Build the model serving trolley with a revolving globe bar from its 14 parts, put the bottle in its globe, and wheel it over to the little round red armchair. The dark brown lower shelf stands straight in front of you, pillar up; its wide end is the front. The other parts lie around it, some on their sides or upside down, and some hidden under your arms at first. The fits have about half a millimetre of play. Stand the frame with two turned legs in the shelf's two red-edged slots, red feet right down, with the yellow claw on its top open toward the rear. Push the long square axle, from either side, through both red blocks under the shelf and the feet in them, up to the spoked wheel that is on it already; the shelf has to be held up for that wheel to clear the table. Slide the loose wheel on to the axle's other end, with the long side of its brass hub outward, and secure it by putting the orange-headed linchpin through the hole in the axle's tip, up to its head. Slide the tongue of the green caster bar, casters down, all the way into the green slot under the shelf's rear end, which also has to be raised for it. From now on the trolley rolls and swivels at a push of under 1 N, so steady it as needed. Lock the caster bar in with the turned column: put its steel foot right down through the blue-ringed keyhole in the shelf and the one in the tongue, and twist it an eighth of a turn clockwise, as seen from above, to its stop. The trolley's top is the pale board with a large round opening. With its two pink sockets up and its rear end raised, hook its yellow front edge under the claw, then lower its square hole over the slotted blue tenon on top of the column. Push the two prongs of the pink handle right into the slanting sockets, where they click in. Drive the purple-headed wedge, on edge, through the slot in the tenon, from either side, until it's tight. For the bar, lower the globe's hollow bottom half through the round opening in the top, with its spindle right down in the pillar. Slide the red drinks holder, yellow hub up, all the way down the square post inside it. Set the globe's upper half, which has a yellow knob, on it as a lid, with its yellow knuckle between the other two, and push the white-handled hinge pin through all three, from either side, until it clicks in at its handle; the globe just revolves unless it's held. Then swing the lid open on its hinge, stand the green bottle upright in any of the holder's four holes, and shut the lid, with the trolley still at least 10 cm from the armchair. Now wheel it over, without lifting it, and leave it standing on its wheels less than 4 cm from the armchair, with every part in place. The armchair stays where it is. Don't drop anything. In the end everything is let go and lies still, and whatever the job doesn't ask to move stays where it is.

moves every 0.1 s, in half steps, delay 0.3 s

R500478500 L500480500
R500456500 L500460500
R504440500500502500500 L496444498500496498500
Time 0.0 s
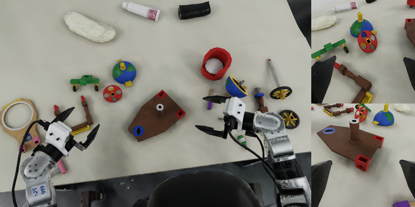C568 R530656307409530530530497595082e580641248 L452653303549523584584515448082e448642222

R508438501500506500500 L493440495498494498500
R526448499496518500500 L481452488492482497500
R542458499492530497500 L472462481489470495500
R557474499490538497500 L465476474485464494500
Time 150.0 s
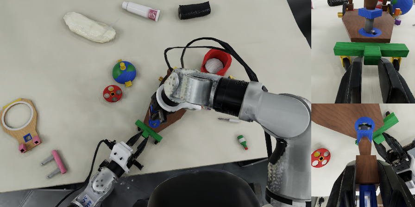C568 R497646302465594495515501401022e548584281 L493667294560512579580499439018e444637226

R502504498
R500504500
R500504500
R500504500
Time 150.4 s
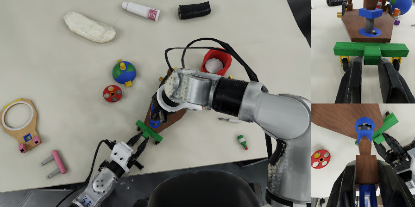C568 R497646302466594495514500401022e547583280 L493667294561511579579498439018e444637226

R500504498
R500504498
R500504498
hold
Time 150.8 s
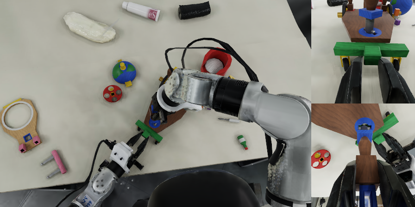C568 R497646302465594495514500401022e547583280 L493667294560511579579498439018e444637226

hold
hold
hold
hold
R500502498
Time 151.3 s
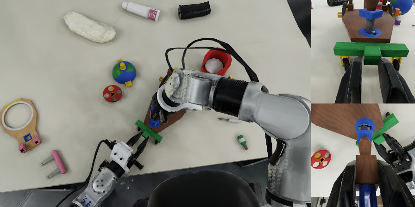C568 R497646302465594495514500401022e547583280 L493667294560511579580498439018e444637226

R502498498498500500490
hold
hold
R502500500
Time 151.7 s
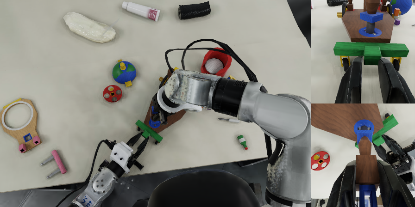C568 R498647302466594495514500401022e547583280 L493667294561511579579498439018e444637226

hold
R502502500
R502506500
R500508500
R500512500e492498499
R500512500e492498499
R500512500
R500512500
R500514500
R500512500
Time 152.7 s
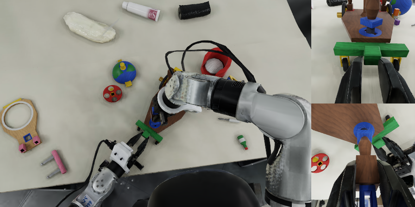C568 R498649302466594494514499401022e546584280 L493667294561511579579498439018e444637226

R500510500
R500510500
R500510500
R500510500
